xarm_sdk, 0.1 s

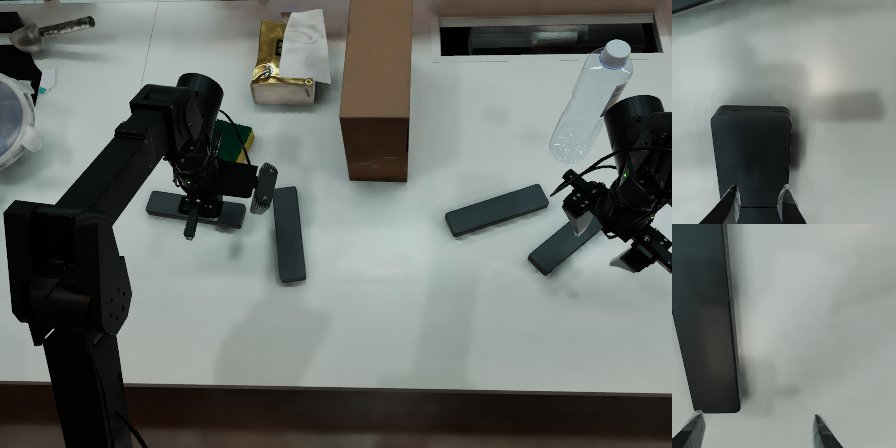R 340 -286 81, -3 0 -100, -77 -63 2, 53. L 420 246 35, -1 1 -100, -99 14 1, 18. Camera -1 4 864, 43 7 -90, 3 -100 -6
right.set_servo_cartesian([340.5, -285.5, 81.0, 178.9, 0.9, -50.6])
right.set_gripper_position(530)
left.set_servo_cartesian([419.9, 246.2, 35.4, 179.2, 0.2, -98.0])
left.set_gripper_position(178)

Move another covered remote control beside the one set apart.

right.set_servo_cartesian([340.6, -285.6, 80.9, 178.8, 1.0, -50.6])
right.set_gripper_position(533)
left.set_servo_cartesian([390.4, 248.6, 76.4, 179.0, 0.1, -98.0])
left.set_gripper_position(540)
